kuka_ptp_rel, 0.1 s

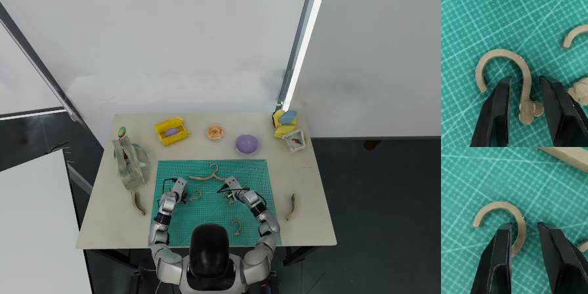R joints -61 -35 36 14 56 67 -1, 378 -84 19, 47 31 -83, 57 -82 1, 23. L joints -46 32 -12 5 -8 78 -35, 375 158 14, 49 -29 -82, -50 -87 1, 24. Camera -107 -23 1179, 55 -1 -84, -1 -100 0

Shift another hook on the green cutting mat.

L: PTP_REL {A1 0.00, A2 0.00, A3 -0.04, A4 0.03, A5 0.00, A6 -0.12, A7 0.00}
L: GRIP(22.7)
